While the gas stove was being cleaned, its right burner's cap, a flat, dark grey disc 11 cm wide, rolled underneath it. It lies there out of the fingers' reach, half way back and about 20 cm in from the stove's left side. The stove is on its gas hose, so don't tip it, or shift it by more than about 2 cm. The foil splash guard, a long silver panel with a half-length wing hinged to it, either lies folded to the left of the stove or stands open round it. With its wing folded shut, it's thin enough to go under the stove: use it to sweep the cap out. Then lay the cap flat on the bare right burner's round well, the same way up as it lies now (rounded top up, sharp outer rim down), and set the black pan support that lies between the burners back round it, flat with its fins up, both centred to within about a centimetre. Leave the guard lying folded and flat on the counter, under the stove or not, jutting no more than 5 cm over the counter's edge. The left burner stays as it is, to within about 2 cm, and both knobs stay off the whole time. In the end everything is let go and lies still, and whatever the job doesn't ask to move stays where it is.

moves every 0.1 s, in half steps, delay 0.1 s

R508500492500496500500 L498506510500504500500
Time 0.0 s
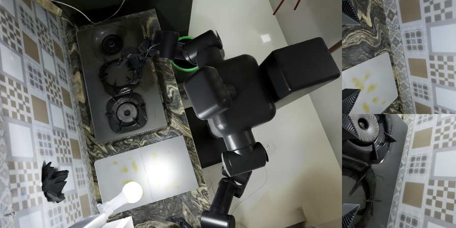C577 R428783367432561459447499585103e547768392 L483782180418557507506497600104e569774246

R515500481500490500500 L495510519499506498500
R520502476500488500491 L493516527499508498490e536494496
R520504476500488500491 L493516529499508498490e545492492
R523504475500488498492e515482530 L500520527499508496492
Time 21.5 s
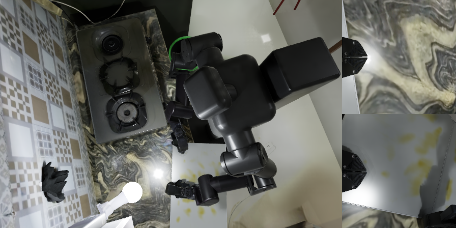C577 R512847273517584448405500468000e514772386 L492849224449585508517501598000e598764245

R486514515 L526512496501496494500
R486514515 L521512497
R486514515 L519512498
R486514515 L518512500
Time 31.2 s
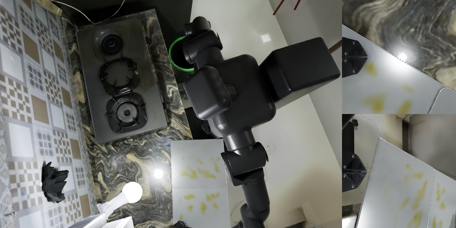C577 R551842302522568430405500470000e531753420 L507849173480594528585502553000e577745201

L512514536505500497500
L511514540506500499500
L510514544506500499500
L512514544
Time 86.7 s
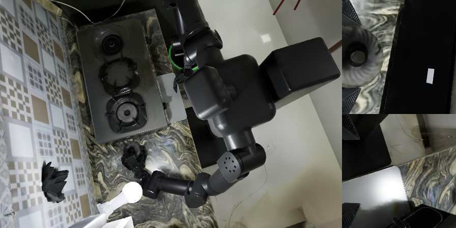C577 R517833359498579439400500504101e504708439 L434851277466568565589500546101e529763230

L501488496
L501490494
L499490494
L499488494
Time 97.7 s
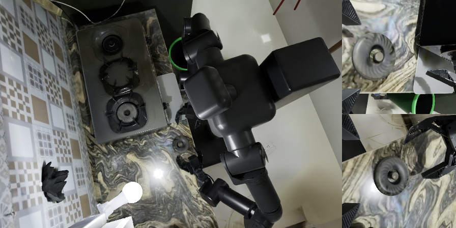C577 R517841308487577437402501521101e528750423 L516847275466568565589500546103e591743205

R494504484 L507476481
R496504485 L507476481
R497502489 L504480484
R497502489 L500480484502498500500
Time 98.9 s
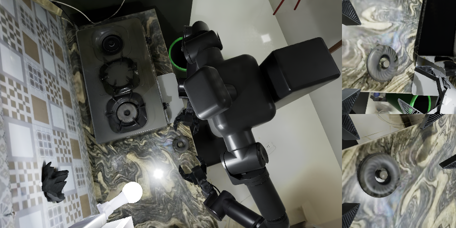C577 R514844299487577437402501521101e529758416 L518837262462567564586500550103e590728196

R497506489 L496478483502496500500
R497508487 L497476479501496502500
R497508487 L499480477
R497508487 L501482480502498500500
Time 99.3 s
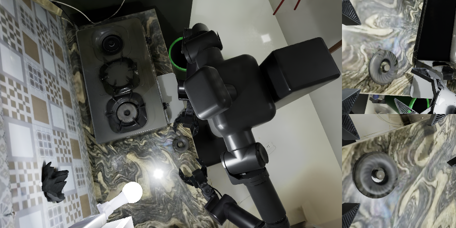C577 R514846297487577437402501521101e529759413 L517833258460566564585500553103e588723193

R497506489 L498482481
R496506491 L498484483500498500500
R496506491 L497484485500496502500
R498504491 L498484489
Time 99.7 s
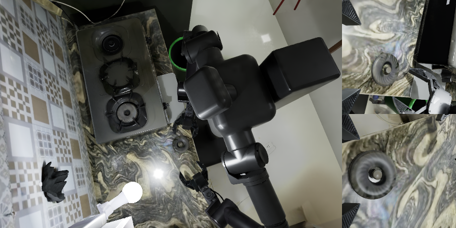C577 R513847294487577437402500521101e529761411 L517831253459566563584500555103e586719190

R499504494 L500488490
R499504496 L497488489502498500500
R499502496 L497488489
R498500493 L498488491
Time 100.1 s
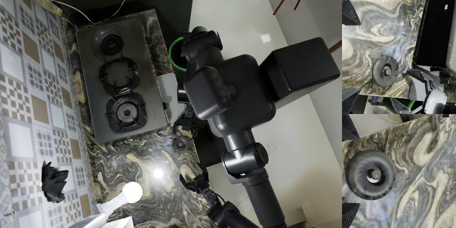C577 R513848293487577438402500521101e529762410 L518829251458565563583500556103e583716189

R499502496 L498490493
R499502496 L498492493
R499502496 L496490493501498502500
R499502496 L496490493
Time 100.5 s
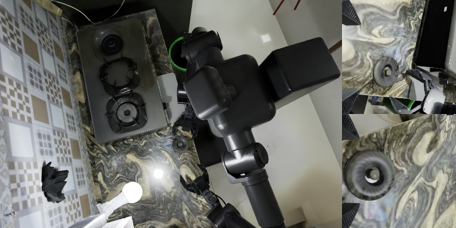C577 R513848292487577437402500521101e529762409 L518827249457565563583500556103e581713188

R499502498 L499492494
R499502496 L498492493
R499502496 L498492493502498500500
L498490493
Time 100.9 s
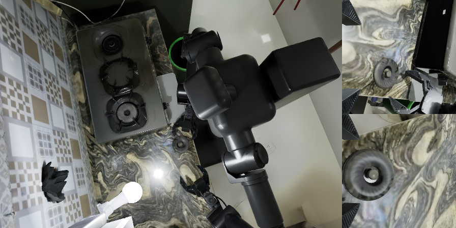C577 R513849292487577437402500521101e529763409 L517826248457565563582500557103e580712187

R499502498 L499490494
R499502496 L498490493500498500500
R499500496 L499494498
L499496504
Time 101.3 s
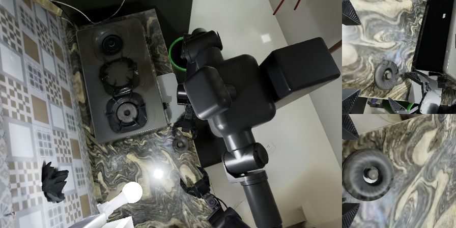C577 R512849291487577438402500521101e529763408 L518825246456565562582500558103e578710186

L497494505
L497494505
L497494505
L498496501
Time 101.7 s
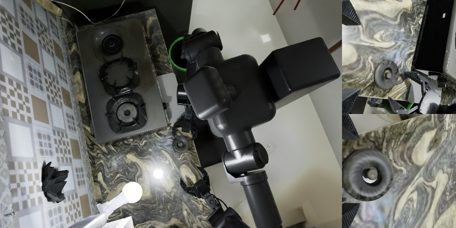C577 R512849291487577437402500521101e529763408 L518825246456565562582500558103e577709186

hold
hold
hold
R496510493
R491520486
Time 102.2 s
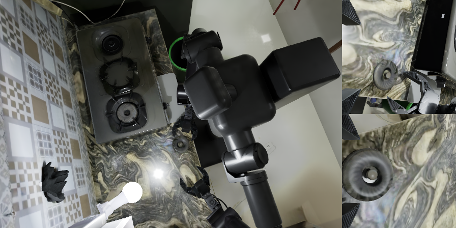C577 R512849291487577437402501521101e529763408 L517825246456565562582500558103e577709186

R491516487
R492512490
R493512488
R495510488
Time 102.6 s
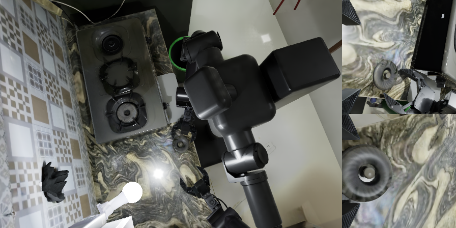C577 R511853289487577438402501521101e528765405 L517825246456565562582500558103e577709186

R495506488
R497504489
R497502489
R498504491
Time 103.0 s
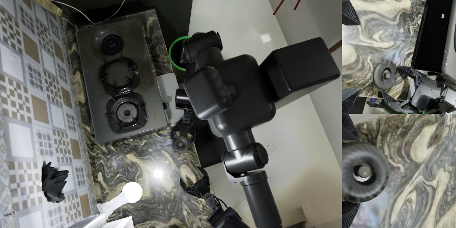C577 R510854286487577437402500521101e528767402 L517825246456565562582500558103e577709186

R498504491
R498504491
R499502494
hold
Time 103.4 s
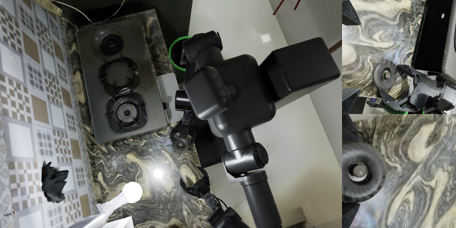C577 R509854284487577437402500521101e528767401 L517825246456565562582500558103e577709186

hold
hold
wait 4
R500502502500502500460
R500502502500502500460
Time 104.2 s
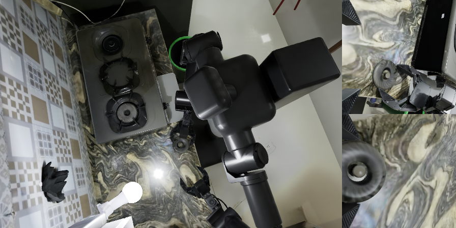C577 R509854284487577437402500521101e528768400 L517825246456565562582500558103e577709186

R500502502500502500460
hold
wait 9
R501490506
R503478511
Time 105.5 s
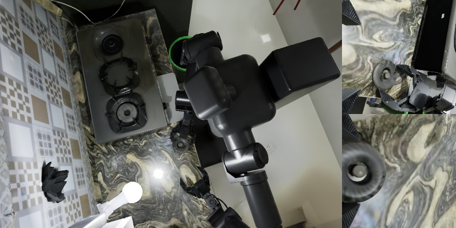C577 R510854284487577437402500521101e528767401 L517825246456565562582500558103e577709186

R508458516
R511446523498500500460
R504464515498500500460
R495486505500502502460
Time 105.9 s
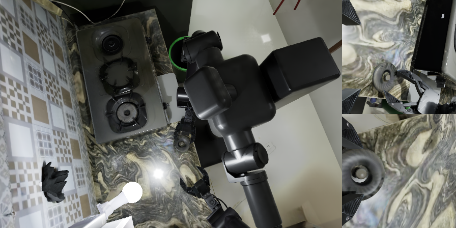C577 R513847288488577437402501521069e529765405 L517825246456565562582500558103e577709186

R492496500500502502460
R500500500500500500460
R500500500500500500463
R498498501500500500477
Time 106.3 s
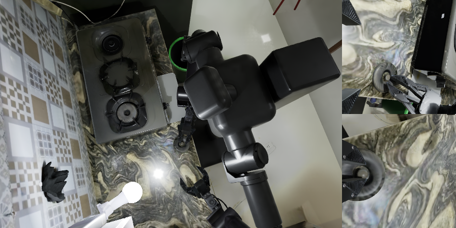C577 R513846288488577437402501521017e529764406 L517825246456565562582500558103e577709186

R497500503500500500490
R495500503
R495500503
R496500501
R496500501501502502540
R498500501501502502540
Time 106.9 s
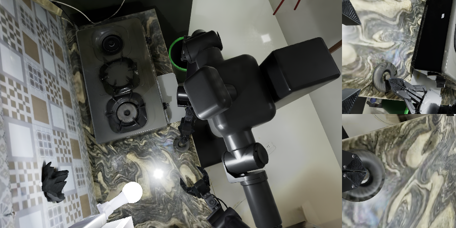C577 R513846288487577438402501521003e529764406 L517825246456565562582500558103e577709186

R502500500500500500540
R502500499499500498540
R499498498498500500540
R496498499500500502540
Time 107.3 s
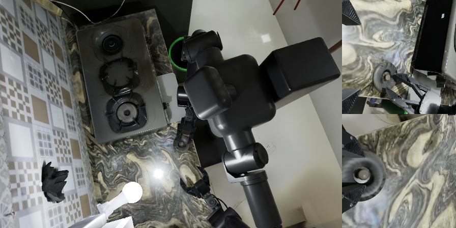C577 R513847288488577438402501521056e529764406 L517825246456565562582500558103e577709186

R498498500500500500540
R500498500500500500527
R499498498500500500515
R498500500500500500505
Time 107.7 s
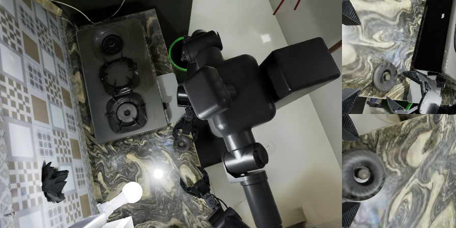C577 R513847288487577438402501521101e529764406 L517825246456565562582500558103e577709186

hold
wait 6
R496514499
R490530500500502502500
R492524500
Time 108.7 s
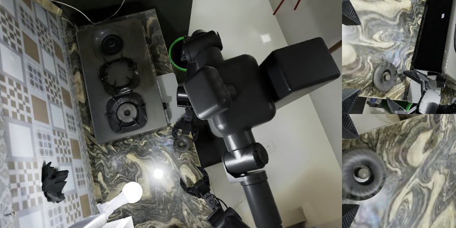C577 R512848288487577438402501521104e529765406 L517825246456565562582500558103e577709186

R494520499
R493520496500500502500
R494520499
R500512492
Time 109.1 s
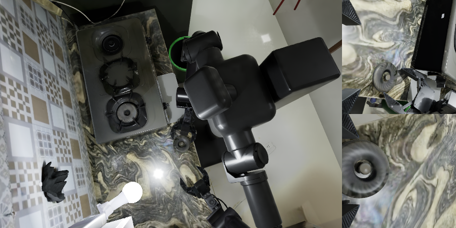C577 R510853288486577438403500522104e529766404 L517825246456565562582500558103e577709186

R501506486
R503504486
R505504489
R505504489
